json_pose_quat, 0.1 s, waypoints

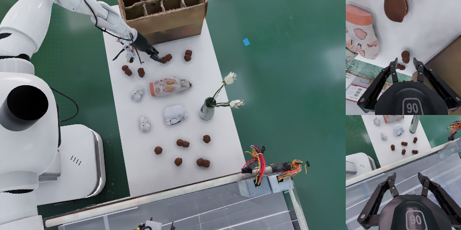R 343 -351 340, 26 45 -85, 94 -32 12, 74. L 429 430 66, 48 -7 -87, -29 93 -23, 53. Camera 404 -215 1333, 4 24 -97, 99 -15 0
{"right": {"position": [0.343, -0.351, 0.340], "rotation": [0.105, -0.773, -0.574, -0.248], "gripper": 0.074}, "left": {"position": [0.429, 0.430, 0.066], "rotation": [0.239, -0.171, 0.953, -0.078], "gripper": 0.053}}

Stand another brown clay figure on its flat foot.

{"right": {"position": [0.343, -0.352, 0.339], "rotation": [0.107, -0.771, -0.577, -0.249]}, "left": {"position": [0.439, 0.434, 0.064], "rotation": [0.228, -0.189, 0.953, -0.064], "gripper": 0.054}}
